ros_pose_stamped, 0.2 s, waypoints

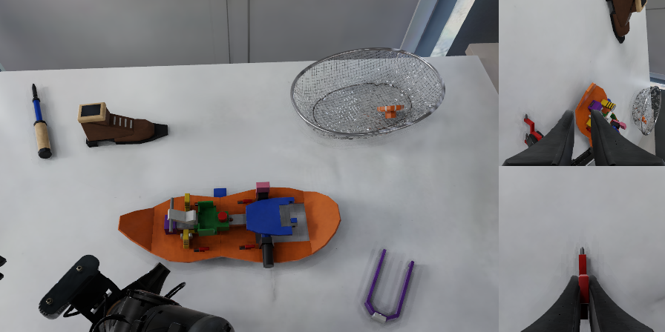R 239 182 36, 29 41 -87, 81 -58 0, 6. L 263 297 172, 65 -37 -67, 58 -33 74, 15. Camera 83 -6 643, 56 -2 -83, -3 -100 0
right_pose: {position: {x: 0.2393, y: 0.1815, z: 0.0359}, orientation: {x: -0.859, y: -0.443, z: -0.228, w: 0.119}}
right_gripper: {position: 0.0063}
left_pose: {position: {x: 0.2630, y: 0.2967, z: 0.1722}, orientation: {x: 0.790, y: 0.459, z: 0.206, w: 0.351}}
left_gripper: {position: 0.0150}

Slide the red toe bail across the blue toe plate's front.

right_pose: {position: {x: 0.2405, y: 0.1799, z: 0.0639}, orientation: {x: -0.859, y: -0.442, z: -0.227, w: 0.119}}
right_gripper: {position: 0.0000}
left_pose: {position: {x: 0.2630, y: 0.2964, z: 0.1722}, orientation: {x: 0.790, y: 0.458, z: 0.206, w: 0.351}}
left_gripper: {position: 0.0151}
